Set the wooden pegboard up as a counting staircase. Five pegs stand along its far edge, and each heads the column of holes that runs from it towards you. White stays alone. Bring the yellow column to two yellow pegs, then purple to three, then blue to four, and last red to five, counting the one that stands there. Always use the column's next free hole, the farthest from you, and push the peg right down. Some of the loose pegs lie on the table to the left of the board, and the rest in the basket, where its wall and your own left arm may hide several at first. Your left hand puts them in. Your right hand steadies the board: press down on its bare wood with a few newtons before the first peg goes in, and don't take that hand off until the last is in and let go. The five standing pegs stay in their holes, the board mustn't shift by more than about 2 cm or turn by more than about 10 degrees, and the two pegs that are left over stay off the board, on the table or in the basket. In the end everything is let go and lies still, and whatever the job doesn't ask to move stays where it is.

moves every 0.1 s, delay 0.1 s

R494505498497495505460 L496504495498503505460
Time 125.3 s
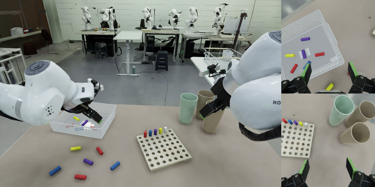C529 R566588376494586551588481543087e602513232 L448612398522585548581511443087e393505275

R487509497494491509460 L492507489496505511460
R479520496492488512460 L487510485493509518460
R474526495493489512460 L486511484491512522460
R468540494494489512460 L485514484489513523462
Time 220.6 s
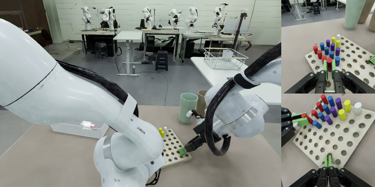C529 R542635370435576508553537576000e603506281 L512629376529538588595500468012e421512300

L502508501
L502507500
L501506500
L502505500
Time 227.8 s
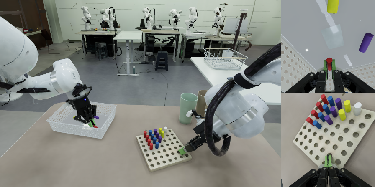C529 R542635370435576508553537576000e603506281 L439635413528595490551494586012e406515315

L512454483520513511490
L522454473520513511490
L534462465520514512490
L537471463520514512490
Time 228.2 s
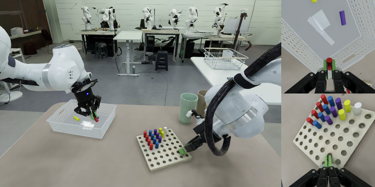C529 R542635370435576508553537576000e603506281 L446617405514598514570480568012e399507294

L543483462520515511490
L544487463520516511490
L544493463520516510490
L546496465520515510490
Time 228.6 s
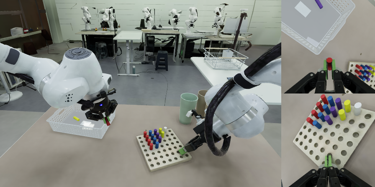C529 R542635370435576508553537576000e603506281 L465610389506592539588477542012e395505279

L546501467521515509490
L548504468521516509490
L549509471521516508490
L550513475521515507490
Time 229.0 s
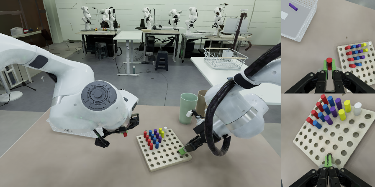C529 R542635370435576508553537576000e603506281 L486611374507577563598482511012e400505274

L552520482522515506490
L553524487522515505490
L542527499521514503490
L531527508521514502490
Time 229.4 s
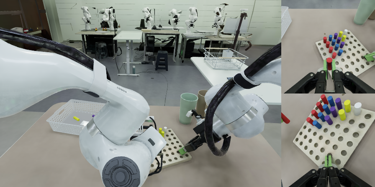C529 R542635370435576508553537576000e603506281 L507620365518556581598493483012e411507285

L516520513517511501490
L511513511513508500490
L505500507507504500490
L503497501
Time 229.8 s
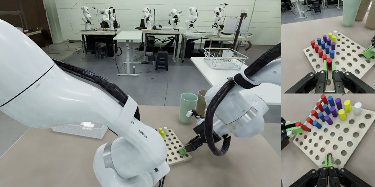C529 R542635370435576508553537576000e603506281 L514629369528539588595500469012e420512300

L501495499
L500496500
L499497500
L500497500
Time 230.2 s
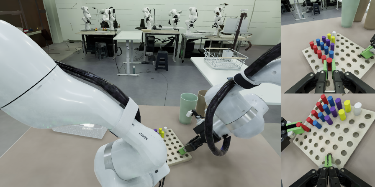C529 R542635370435576508553537576000e603506281 L514629369529538588595500468012e420512301

L500498500
hold
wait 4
L500502501
L501505501499500499490
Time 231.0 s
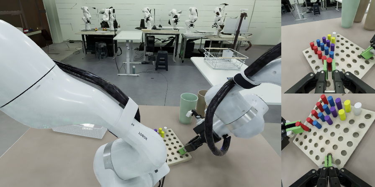C529 R542635370435576508553537576000e603506281 L514628369529538588595500468012e420512301

L501508501
L501509501
L501505501
L502505500
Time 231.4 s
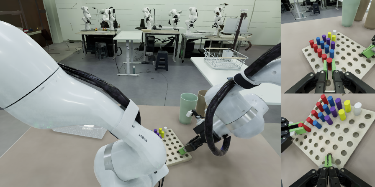C529 R542635370435576508553537576000e603506281 L514631370529538588595499468012e421513302

L502506500
L501507501
L501506502
L502505501
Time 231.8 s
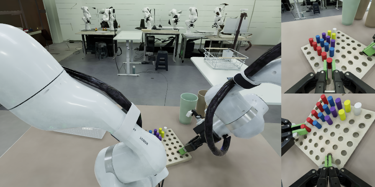C529 R542635370435576508553537576000e603506281 L514633370529538588595499468012e422514304

L501504500
L501502500
hold
hold
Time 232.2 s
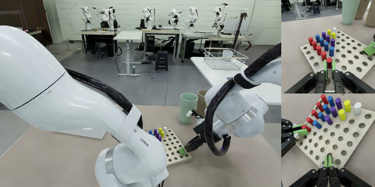C529 R542635370435576508553537576000e603506281 L514633370530538588595499468012e423515305

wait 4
L500500500500500500514
L500499500500500500512
L500499500500500500512
hold
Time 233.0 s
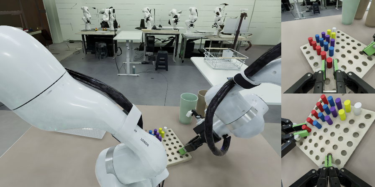C529 R542635370435576508553537576000e603506281 L514633370530538588595499468022e422514304

L498494496497500501500
L497490491493500502500
L494479483487500504500
L491474478484500506500
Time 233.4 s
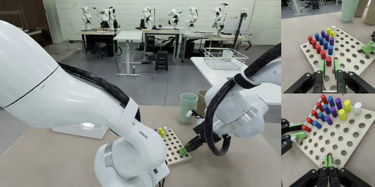C529 R542635370435576508553537576000e603506281 L514631367529545584595499468024e420512300

L490471476483500506519
L489473477484500506519
L491481481487500505516
L493485487490499504506
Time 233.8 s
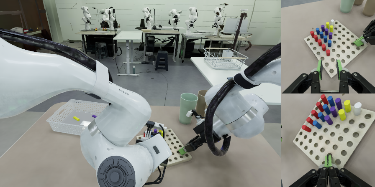C529 R542635370435576508553537576000e603506281 L511620357525566571595498468040e410506283

L495495493495499503500
L498499497
hold
hold
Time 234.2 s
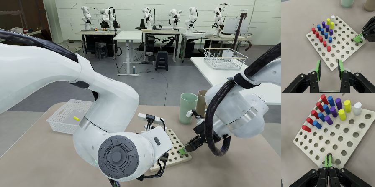C529 R542635370435576508553537576000e603506281 L510618355523571567595499468043e408506278

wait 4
R502494499500499500500
R502487499500498500500
R504475498500496501540
R506468496500495501540
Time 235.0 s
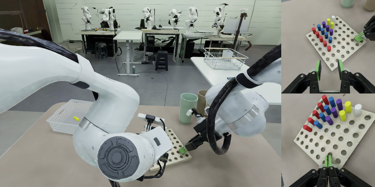C529 R542632370436576507552537577002e606507279 L509618355523571567595499469043e408506278

R511469494499496501540
R512472493499496500532
R511479494500496500523
R509483496500498500514
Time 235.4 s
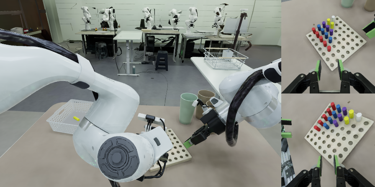C529 R546621368435576502546537581034e616507272 L509618355523571567595499469043e408506278

R505491498500499500505
R502496498
hold
hold
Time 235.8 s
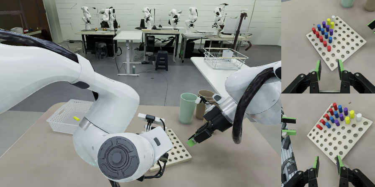C529 R548618367435576501545537581044e618508269 L509618355523571567595499469043e408506278

hold
hold
hold
hold
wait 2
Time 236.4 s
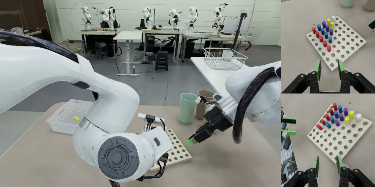C529 R548618367435576501545537581044e618508268 L509618355523571567595499469043e408506278

hold
hold
hold
hold
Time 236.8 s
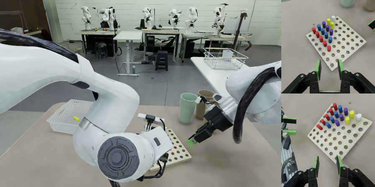C529 R548618367435576501545537581044e619508268 L509618355523571567595499469043e408506278

hold
hold
hold
hold
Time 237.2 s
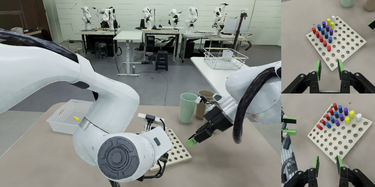C529 R548618367435576501545537581044e619508268 L509618355523571567595499469043e408506278

hold
hold
hold
hold
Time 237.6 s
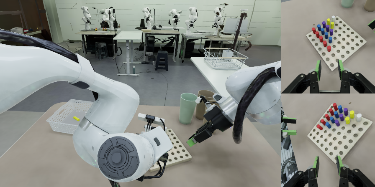C529 R548618367435576501545537581044e619508268 L509618355523571567595499469043e408506278

done
